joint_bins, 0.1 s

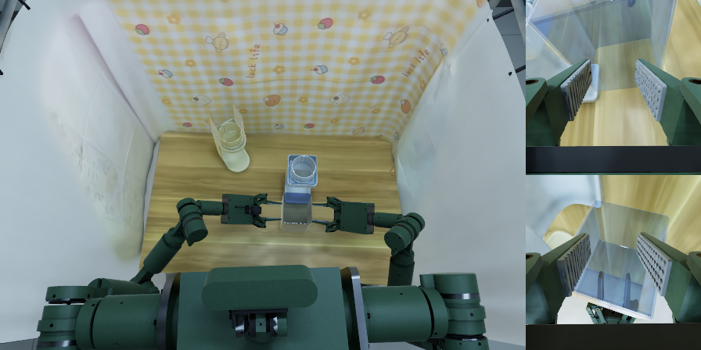R joints 96 -101 78 127 27 -106 -66, 312 -189 164, 28 64 -71, -95 8 -31, 47. L joints -89 -101 144 -116 -17 79 45, 323 -59 159, 10 -77 -63, -97 7 -24, 45. Camera 30 -4 1302, 35 -1 -94, -3 -100 0

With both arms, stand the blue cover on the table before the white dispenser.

125 128 129 126 128 132 125 144 129 129 127 130 128 125 130 134
